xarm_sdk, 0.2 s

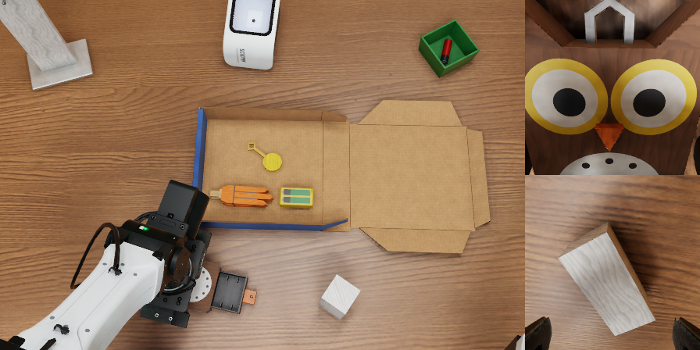R 363 -432 85, 0 -1 -100, 15 -99 1, 74. L 171 195 18, 2 1 -100, 98 -22 2, 93. Camera 35 39 905, 32 3 -95, -1 -100 -4
right.set_servo_cartesian([363.3, -432.1, 84.6, 179.7, 0.3, 8.3])
right.set_gripper_position(671)
left.set_servo_cartesian([171.1, 194.7, 18.1, 179.1, -0.9, 77.2])
left.set_gripper_position(838)

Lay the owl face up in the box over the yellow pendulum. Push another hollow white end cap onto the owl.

right.set_servo_cartesian([364.0, -432.0, 71.0, 179.4, 0.9, 35.0])
right.set_gripper_position(634)
left.set_servo_cartesian([169.0, 193.6, 15.5, 180.1, -1.0, 76.7])
left.set_gripper_position(846)
